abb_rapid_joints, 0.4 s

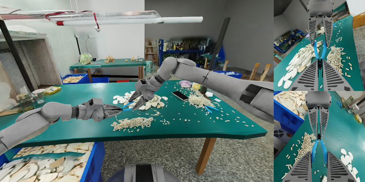R joints -17 -38 -63 -92 4 -14 64, 353 60 144, 21 61 -76, 79 35 50, 52. L joints 83 63 10 -109 -23 2 -37, 330 144 120, 58 -72 -39, -79 -37 -49, 13. Base. Camera -241 22 520, 90 1 -43, 0 -100 -3
T_ROB_R: MoveAbsJ [-17.4,-37.6,-63.3,-92.3,4.2,-13.7,64.4], vmax, fine, tool0;
T_ROB_R: g_MoveTo 52.1;
T_ROB_L: MoveAbsJ [83.2,63.5,9.8,-109.2,-23.3,2.2,-37.4], vmax, fine, tool0;
T_ROB_L: g_MoveTo 13.2;
Set_base [0.0,0.0,0.0];

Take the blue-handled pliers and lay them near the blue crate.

T_ROB_R: MoveAbsJ [-17.4,-37.6,-63.3,-92.3,4.2,-13.7,64.7], vmax, fine, tool0;
T_ROB_R: g_MoveTo 85.6;
T_ROB_L: g_MoveTo 0.0;
